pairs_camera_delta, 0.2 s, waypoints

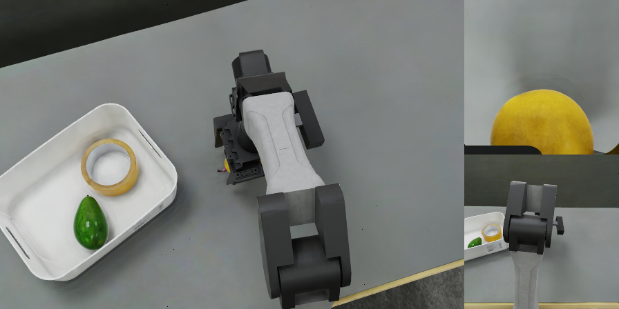R -13 13 1055, -8 34 94, 29 91 -30, 65. Camera 1040, 0 -33 -94

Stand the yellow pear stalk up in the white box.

position x=+25 y=-8 z=-8 rotation rx=+0.1 ry=+0.1 rz=-0.1 grip=-10
